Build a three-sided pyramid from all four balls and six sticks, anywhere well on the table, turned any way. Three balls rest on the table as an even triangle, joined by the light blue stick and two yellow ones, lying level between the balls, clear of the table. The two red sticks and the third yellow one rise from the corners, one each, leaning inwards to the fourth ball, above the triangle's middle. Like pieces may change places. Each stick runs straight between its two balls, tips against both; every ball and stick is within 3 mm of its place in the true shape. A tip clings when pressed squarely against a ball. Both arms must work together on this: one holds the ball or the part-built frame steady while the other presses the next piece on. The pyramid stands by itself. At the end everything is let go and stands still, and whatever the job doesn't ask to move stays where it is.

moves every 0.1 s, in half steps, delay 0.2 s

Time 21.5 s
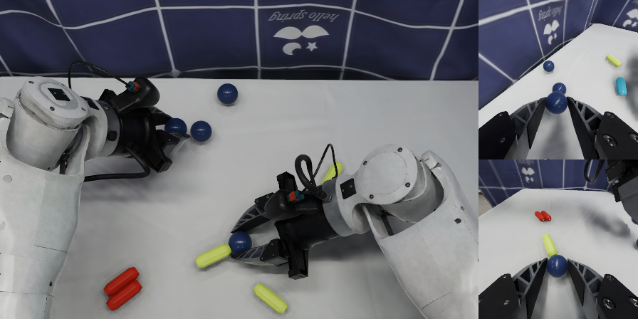C561 R499699323422562494492500600034e570647252 L476690359554570546564501423034e442648251

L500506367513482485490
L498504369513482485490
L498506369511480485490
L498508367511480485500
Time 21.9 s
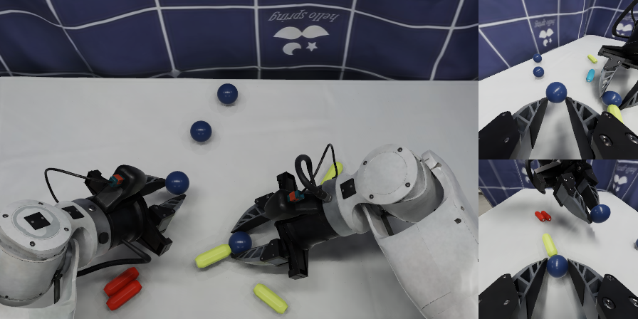C561 R499699323422562494492500600034e570647252 L476690334554557561574502432022e447655217

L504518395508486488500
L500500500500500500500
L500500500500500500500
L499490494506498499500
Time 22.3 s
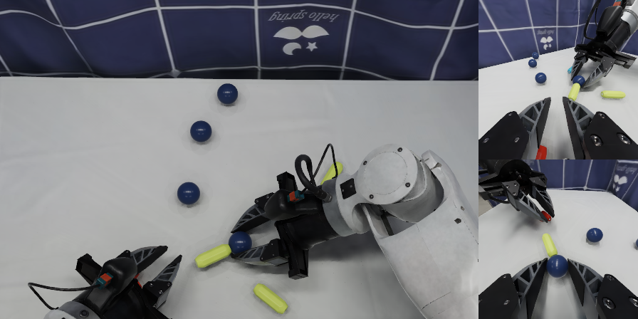C561 R499699323422562494492500600034e570647252 L476692317553552568579499439021e455650194

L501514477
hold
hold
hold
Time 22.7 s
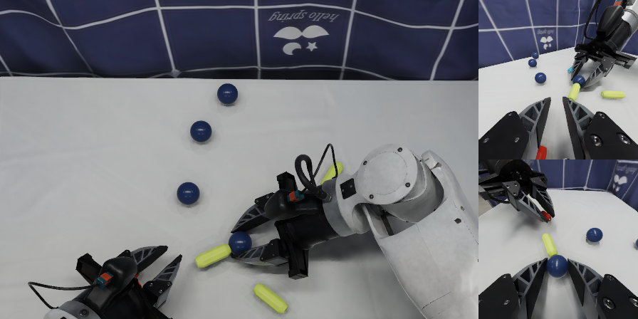C561 R499699323422562494492500600034e570647252 L476691317552550569580500440021e455650195

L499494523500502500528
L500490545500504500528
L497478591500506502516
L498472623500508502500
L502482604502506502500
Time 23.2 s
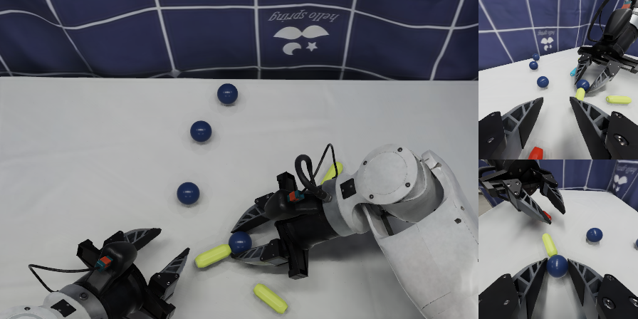C561 R499699323422562494492500600034e570647252 L476690325554551567578499438048e453653203

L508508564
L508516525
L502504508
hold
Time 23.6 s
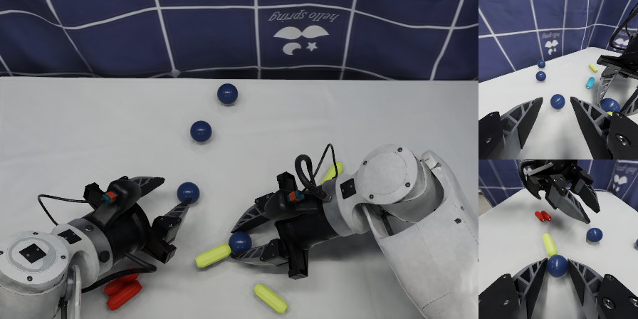C561 R499699323422562494492500600034e570647252 L477689340555550566577500436048e451656218

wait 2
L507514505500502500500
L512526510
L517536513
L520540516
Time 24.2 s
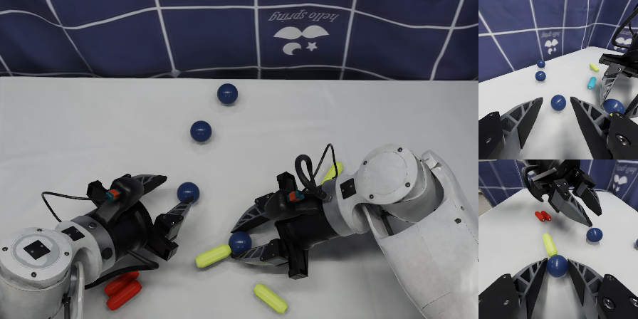C561 R499699323422562494492500600034e570647252 L478691341556550566576500435048e451656220

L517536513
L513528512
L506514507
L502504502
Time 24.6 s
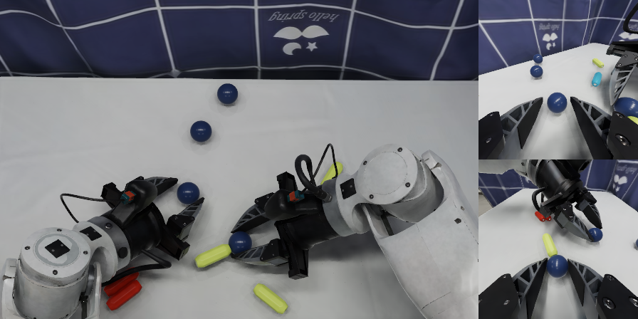C561 R499699323422562494492500600034e570647252 L480698344556550566576500435048e452656223

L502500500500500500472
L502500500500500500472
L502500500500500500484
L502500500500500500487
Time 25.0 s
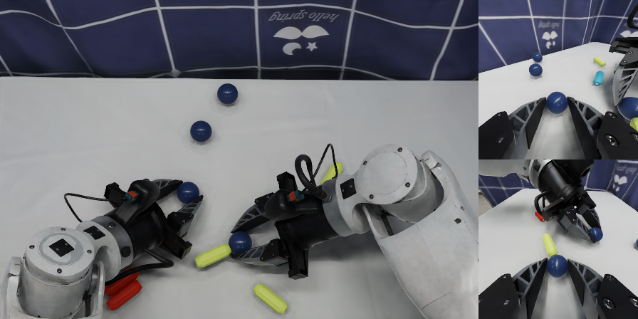C561 R499699323422562494492500600034e570647252 L481699344556550566576500435034e453656223

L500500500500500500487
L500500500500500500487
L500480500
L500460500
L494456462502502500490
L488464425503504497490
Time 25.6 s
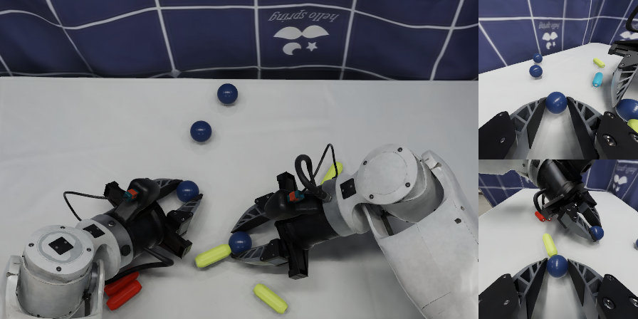C561 R499699323422562494492500600034e570647252 L481695344556551566576500435034e452656220

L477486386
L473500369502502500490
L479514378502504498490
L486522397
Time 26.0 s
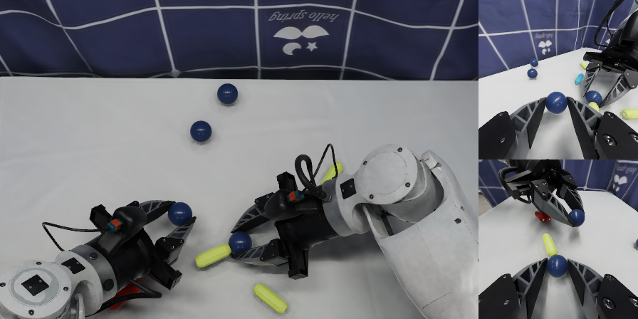C561 R499699323422562494492500600034e570647252 L478690324558547566575501433034e452654206

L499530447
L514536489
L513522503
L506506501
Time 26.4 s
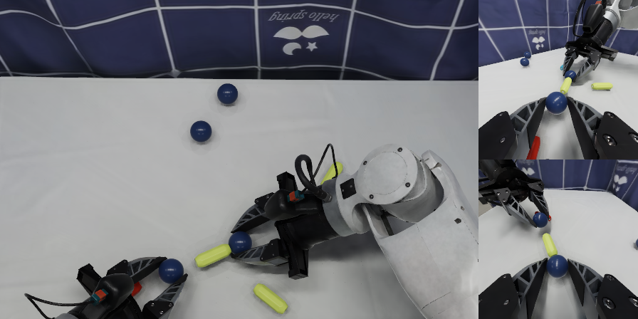C561 R499699323422562494492500600034e570647252 L478695312559547565574500433034e452650193

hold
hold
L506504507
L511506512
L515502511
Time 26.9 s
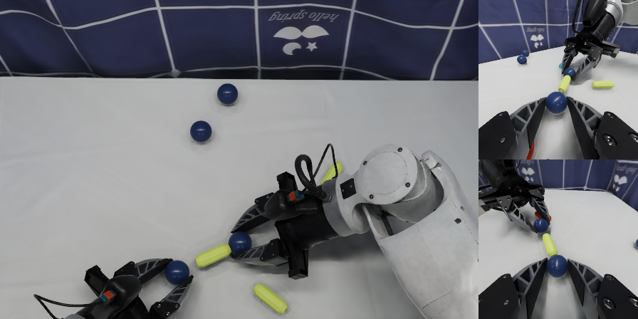C561 R499699323422562494492500600034e571647252 L479696313559547565574500433034e453650194

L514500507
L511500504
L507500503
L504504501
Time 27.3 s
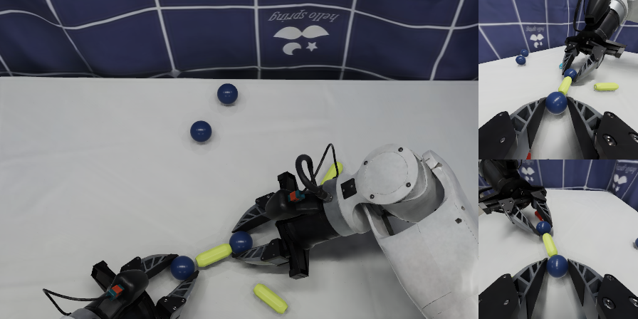C561 R499699323422562494493500600034e571647252 L481697314559547565574500433034e454651195

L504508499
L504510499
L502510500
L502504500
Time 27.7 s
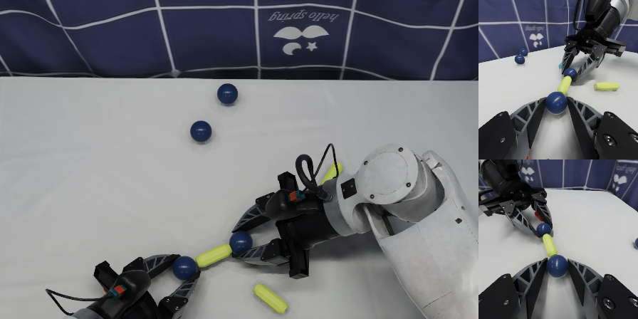C561 R499699323422562494493500600034e571647252 L481698314559547565574500433034e454651196

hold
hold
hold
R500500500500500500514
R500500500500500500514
